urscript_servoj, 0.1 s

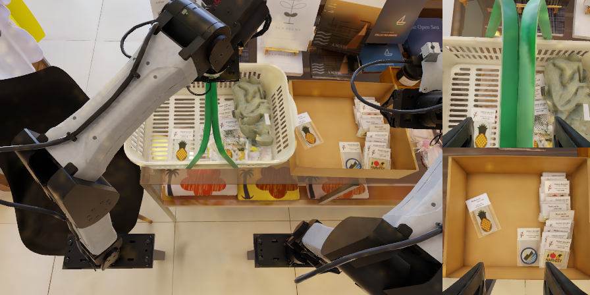R joints -41 79 91 -79 -19 -37, 252 -377 272, 49 0 -87, 0 -100 0, 45. L joints -43 106 117 -77 -22 -42, 347 -8 263, 52 2 -85, 7 -100 1, 60. Camera -22 -9 752, 37 -4 -93, -1 -100 4
servoj([-0.7196, 1.3735, 1.5862, -1.3828, -0.3278, -0.6483]) # right
rq_move(139) # right
servoj([-0.7535, 1.8567, 2.0429, -1.3486, -0.3810, -0.7383]) # left
rq_move(100) # left

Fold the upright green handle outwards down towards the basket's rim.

rq_move(138) # right
servoj([-0.8159, 1.8686, 2.2459, -1.5005, -0.4075, -0.7467]) # left
